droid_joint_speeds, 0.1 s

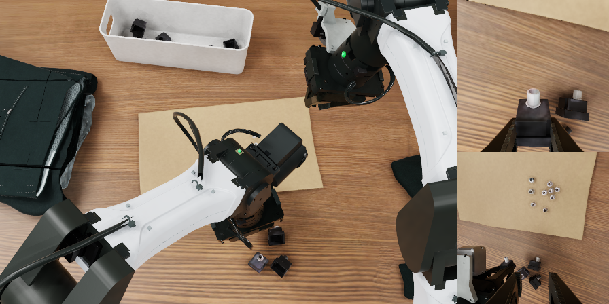R joints 11 124 127 -88 -20 4, 410 -117 214, 1 34 -94, 12 -93 -34, 22. L joints -46 113 79 -51 0 -65, 270 -17 70, 7 -6 -100, 34 -94 8, 23. Camera 6 -7 910, 42 2 -91, 1 -100 -2

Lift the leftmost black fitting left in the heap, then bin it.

[0.00, 0.00, 0.00, 0.00, 0.00, 0.00, 0.75, -0.11, -0.29, -0.38, 0.46, -0.51, 0.31, 1.00]
